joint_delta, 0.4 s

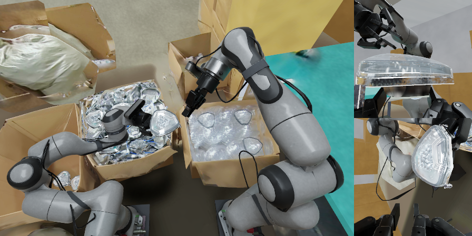R joints 31 -14 -20 -101 47 63 -20, 306 -50 941, -56 60 -57, 40 -41 -82, 26. L joints -100 -73 87 -138 -39 106 107, 324 47 816, -54 -76 36, -82 58 0, 68. Camera -107 -7 1551, 54 0 -84, -5 -100 -3

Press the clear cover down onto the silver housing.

R486462496465485508511501 L500502498499503505500460
